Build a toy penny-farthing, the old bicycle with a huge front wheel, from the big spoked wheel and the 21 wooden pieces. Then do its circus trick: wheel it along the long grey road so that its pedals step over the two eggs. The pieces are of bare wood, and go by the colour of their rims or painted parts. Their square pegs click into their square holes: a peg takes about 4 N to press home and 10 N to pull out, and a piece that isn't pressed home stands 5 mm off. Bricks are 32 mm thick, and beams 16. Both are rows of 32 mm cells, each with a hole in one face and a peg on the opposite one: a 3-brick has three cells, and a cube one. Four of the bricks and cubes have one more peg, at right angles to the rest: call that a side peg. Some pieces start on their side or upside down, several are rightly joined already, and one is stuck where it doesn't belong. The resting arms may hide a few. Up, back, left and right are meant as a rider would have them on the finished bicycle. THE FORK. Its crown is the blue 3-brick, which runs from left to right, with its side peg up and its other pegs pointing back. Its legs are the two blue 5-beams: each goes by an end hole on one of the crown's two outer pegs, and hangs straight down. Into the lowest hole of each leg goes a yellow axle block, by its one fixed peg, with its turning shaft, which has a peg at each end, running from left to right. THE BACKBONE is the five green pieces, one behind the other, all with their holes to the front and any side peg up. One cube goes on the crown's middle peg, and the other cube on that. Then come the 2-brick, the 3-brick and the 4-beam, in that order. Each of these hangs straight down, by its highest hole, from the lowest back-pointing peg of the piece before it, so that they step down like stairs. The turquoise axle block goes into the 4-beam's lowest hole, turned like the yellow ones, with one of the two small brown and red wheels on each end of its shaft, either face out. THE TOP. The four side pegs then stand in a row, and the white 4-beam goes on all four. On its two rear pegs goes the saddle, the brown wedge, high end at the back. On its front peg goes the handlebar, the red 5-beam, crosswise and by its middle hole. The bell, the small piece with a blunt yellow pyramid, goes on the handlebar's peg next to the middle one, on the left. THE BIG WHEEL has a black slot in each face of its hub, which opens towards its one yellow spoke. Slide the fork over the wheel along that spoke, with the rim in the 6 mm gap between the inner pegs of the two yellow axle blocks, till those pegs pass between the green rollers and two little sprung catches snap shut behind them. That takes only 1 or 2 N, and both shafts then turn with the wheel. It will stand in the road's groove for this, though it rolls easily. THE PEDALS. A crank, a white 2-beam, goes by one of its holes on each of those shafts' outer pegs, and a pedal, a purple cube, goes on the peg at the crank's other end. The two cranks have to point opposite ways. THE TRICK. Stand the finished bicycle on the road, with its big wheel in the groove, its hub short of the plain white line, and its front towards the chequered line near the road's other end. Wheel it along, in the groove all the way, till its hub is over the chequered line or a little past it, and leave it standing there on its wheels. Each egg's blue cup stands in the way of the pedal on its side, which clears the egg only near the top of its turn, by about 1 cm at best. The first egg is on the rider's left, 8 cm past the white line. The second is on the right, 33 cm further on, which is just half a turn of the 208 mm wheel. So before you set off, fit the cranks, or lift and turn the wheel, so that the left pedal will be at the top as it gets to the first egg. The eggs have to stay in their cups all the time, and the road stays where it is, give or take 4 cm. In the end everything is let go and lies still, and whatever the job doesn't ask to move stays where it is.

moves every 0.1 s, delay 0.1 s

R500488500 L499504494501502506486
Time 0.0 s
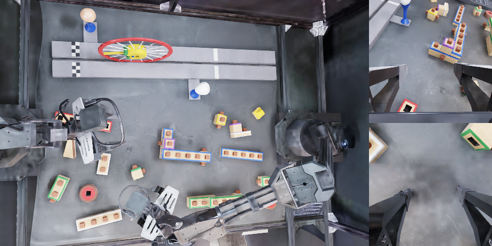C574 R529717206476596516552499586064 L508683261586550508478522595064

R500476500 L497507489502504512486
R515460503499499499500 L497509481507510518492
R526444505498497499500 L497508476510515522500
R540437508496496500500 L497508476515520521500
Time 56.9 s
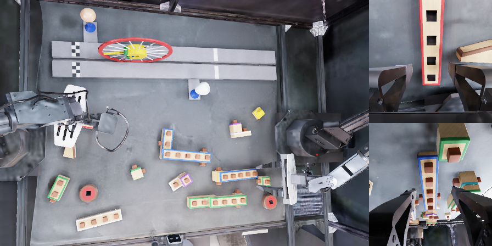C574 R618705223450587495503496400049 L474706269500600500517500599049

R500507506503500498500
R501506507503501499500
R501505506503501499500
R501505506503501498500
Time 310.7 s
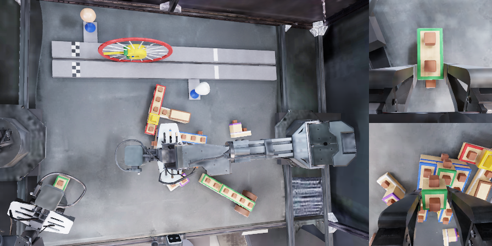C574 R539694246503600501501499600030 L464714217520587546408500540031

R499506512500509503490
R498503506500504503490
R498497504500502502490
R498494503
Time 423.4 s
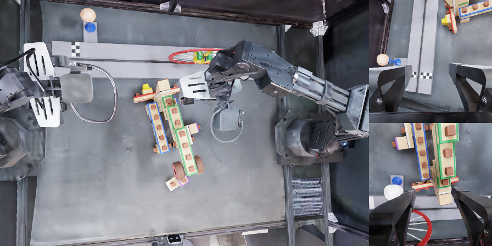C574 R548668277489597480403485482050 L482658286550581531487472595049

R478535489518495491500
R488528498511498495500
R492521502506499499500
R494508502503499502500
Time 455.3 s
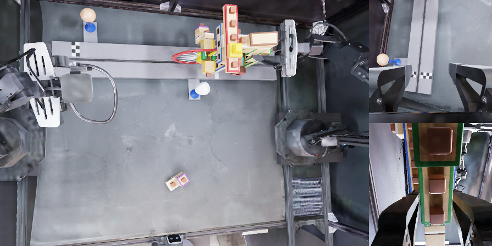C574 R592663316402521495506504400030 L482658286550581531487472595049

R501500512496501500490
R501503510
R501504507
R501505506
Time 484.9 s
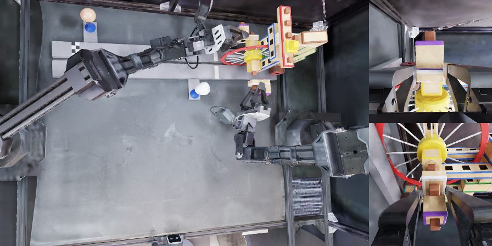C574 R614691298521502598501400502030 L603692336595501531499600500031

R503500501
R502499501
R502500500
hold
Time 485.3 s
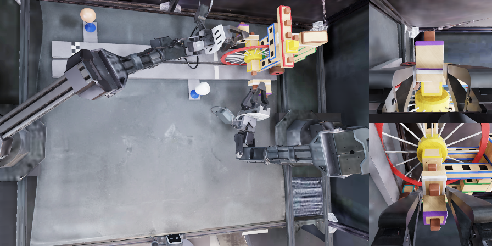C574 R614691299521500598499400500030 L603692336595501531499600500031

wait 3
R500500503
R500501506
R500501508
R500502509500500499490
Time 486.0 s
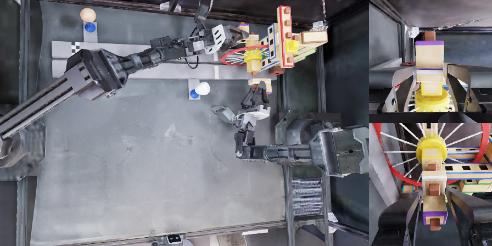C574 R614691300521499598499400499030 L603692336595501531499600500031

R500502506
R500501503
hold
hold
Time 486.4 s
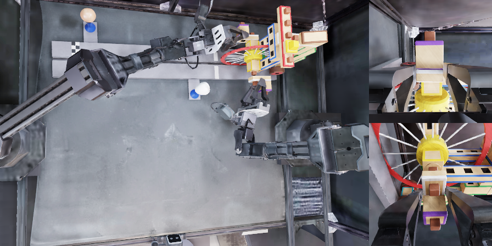C574 R614691302521499598498400499030 L603692336595501531499600500031

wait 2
R499501501
R498501501
R498500502500499501490
R498500502
R499500502
hold
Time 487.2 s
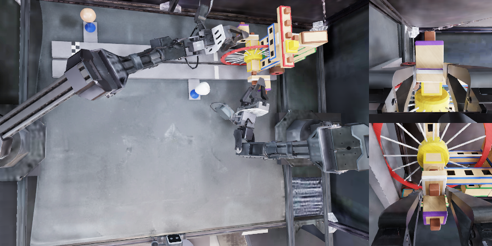C574 R614691302520499598498400499030 L603692336595501531499600500031

hold
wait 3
R500499501501499500490
hold
hold
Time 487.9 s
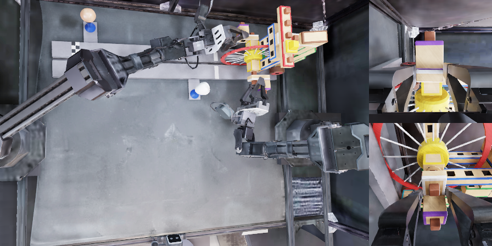C574 R614691303519499598499400499030 L603692336595501531499600500031

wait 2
R500500501
R500500503
R501500504
R501500504
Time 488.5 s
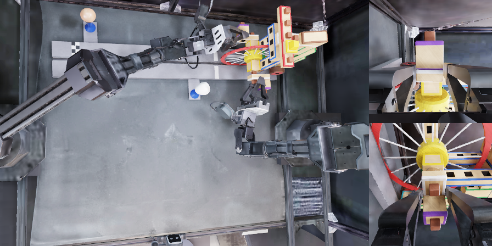C574 R614691303519498598499400499030 L603692336595501531499600500031

R500500503
R500500504
R500500503
hold
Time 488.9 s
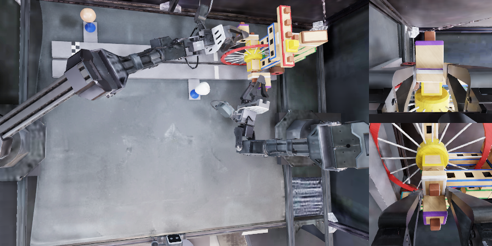C574 R614691304519498598498400498030 L603692336595501531499600500031

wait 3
R500500501 L504500488501502500490
R501500503500501500490 L508501477501504500490
R501500504 L512501466502506501490
R502500505 L516501456502508501490
R502500506499502500490 L519501446503510501490
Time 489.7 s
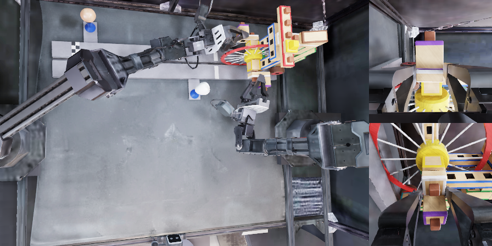C574 R614691305519498598499400498030 L603692336595501531499600500031

R501500507 L523502436503512501490
R502499506 L522501438503511501490
R501499505 L522502439503511501490
R500499503 L514502461501507501490
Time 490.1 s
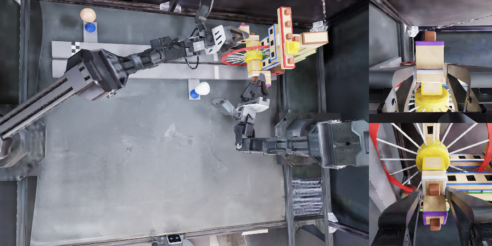C574 R614691306520498598498400499030 L604692336595500530500600501031

R500500501 L506502482500503501490
R499500499 L499501501499499500490
R499500497499500500490 L491501520499496500490
R499500498 L492501518499496500490
R498500498 L494501514499497500490
R498500498 L494501514
R498500498 L494500513
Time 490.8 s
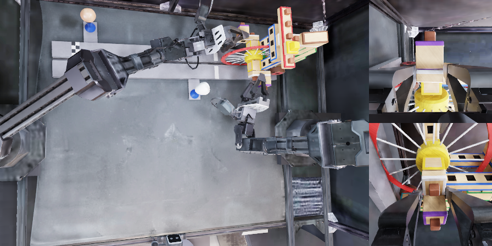C574 R614691306520498598498400499030 L604692336595500531500600500031

R499500498 L494500513
R498500499 L494500513
R499500499 L494501513
R499500499 L495501512
L495501512
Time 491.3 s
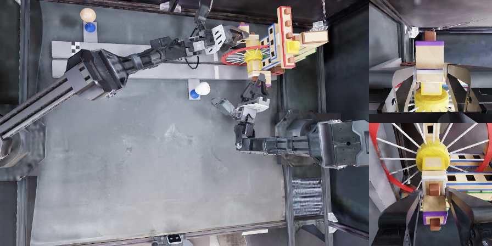C574 R614691306520499598498400499030 L603692336595500531500600500031

L495499511
L496499509
L496500509
L496500508
L496500508
L496500508
L497500507
L497500507
L497499507
L497500506
L497500506
L498500505
L498500505
L498500505
L498500505
L498499505
L498499505
L498500505
L498499505
L501499497501501500490
R500500501 L504501489501502501490
R500500501500500500533 L504501489501502501532
R500500501500500500533 L504500490501502500532
R500499501501500500526 L504500489501502500526
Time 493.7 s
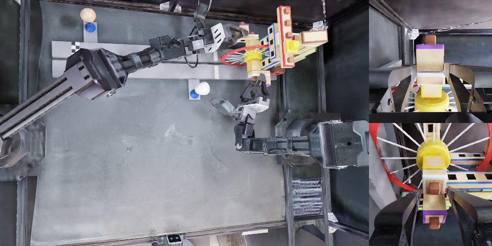C574 R614691305521499598498400500036 L603692337595500531500600500036

R500499503501500500507 L514500467501506500507
R497499491 L514498444501509501500
R494499479 L506497434501510501500
R492488466497501509500 L490474434504508505500
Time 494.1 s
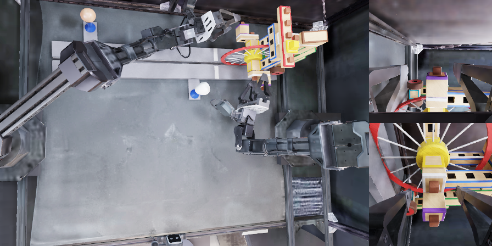C574 R614691303521499598499400499062 L595695346593503537498600498062

R493477460494503517500 L479451437507505508500
R497470469490509526500 L475438437510504512500
R501471480487515529500 L476437433511505515500
R504474489484521529500 L474438437511504515500
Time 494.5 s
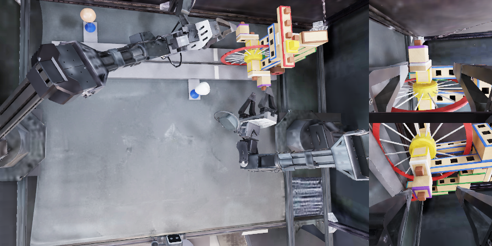C574 R612684291525513596520402508062 L584682335592512538484599506062

R504477493483523528500 L476439434511506514500
R504478496483524527500 L476443429509508513500
R502478496482524527500 L473448428507508513500
R501477496481525527500 L466461427503508513500
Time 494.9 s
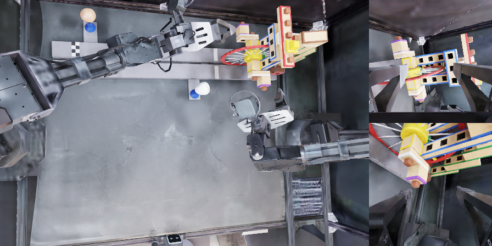C574 R614676288540544580554418518062 L571660324588524541467593517062

R500475497481525526500 L461473424499509513500
R499474499482525526500 L457488422498509514500
R498472500482525526500 L455499421497510516500
R498470500482525526500 L453505422499512516500
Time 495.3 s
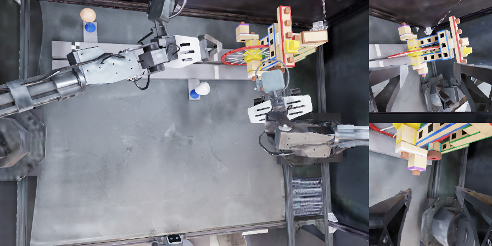C574 R615669286543570556578440515062 L557649309585535539456588517062

R498468501482524527500 L452507424500513516500
R499467502482523527500 L451509426503516516500
R499466503482524527500 L450510427505519516500
R500466507483525527500 L449511427507522516500
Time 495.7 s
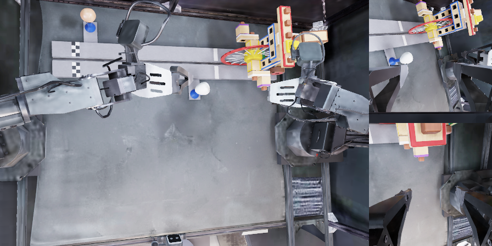C574 R616657286527594521596473496062 L535648287580551531441578523062

R501466510484525526500 L449512428507524516500
R503469515485527526500 L448517430508527517500
R505471519485528525500 L448520432508529517500
R507473525486528525500 L448523434507532517500
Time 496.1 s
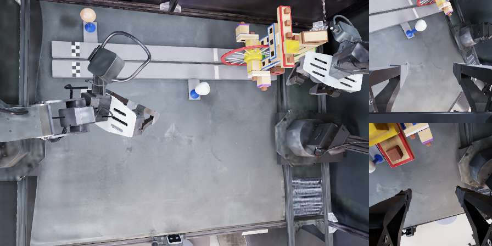C574 R617646288500600495594498467062 L516648267576563518437564543062

R509475528488528525500 L448526436507533518500
R510478530488528525500 L453525443507532516500
R510480532488528526500 L457524448507530515500
R512486533486527527500 L467521459506525513500
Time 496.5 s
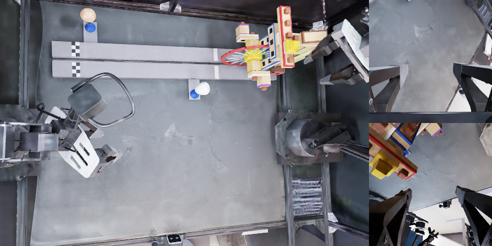C574 R621639297467593483574515435062 L499653250568574499446550567062

R513493534485525527500 L474519465505522511500
R513500534482524528500 L485515476503515508500
R513504533482522529500 L493512483502510506500
R515506533482521530500 L497511487502507505500
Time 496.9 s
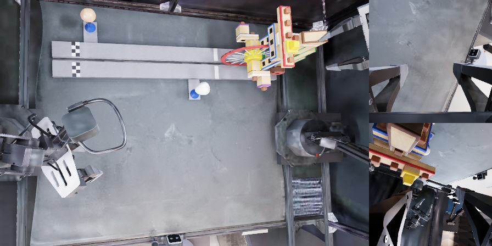C574 R626636307435574482544518412062 L491656242561579490455544578062

R517505533483520530500 L499510488502506504500
R516504530486518528500 L499509489502506503500
R515504526488515525500 L499509489502506503500
R512504521490512521500 L500508491501505503500
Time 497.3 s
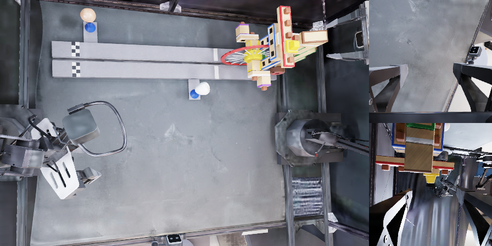C574 R630638316412545487518508402062 L491656241560580489457543579062

R510503518492510518500 L500506494501503502500
R507502513496506512500 L500503497
R505501509498504506500
R503500506500502503500
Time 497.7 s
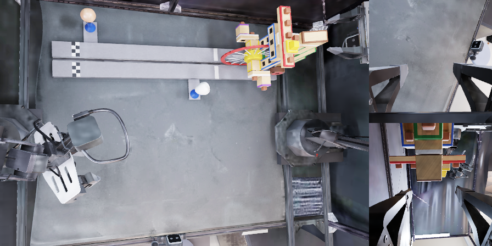C574 R632639320405529492508501400062 L491658239558581488459541581062

R503501506
R503501505
R503501505
R503501504
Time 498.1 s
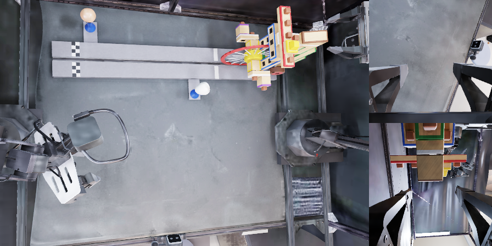C574 R632639320404528493508501400062 L491658239557581488459541581062

R502500503
R501500502
hold
hold
